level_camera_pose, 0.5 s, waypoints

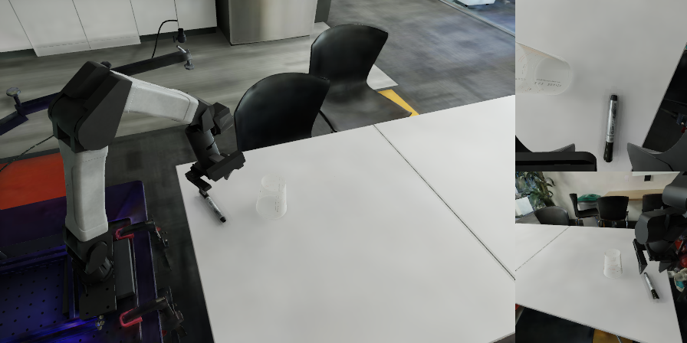R -108 678 592, 28 94 -20, -75 8 -66, 74. Camera 773, 1 73 69, 100 -2 0
R473669398528594480425508434074

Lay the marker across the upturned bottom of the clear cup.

R468672398517595474418498442074
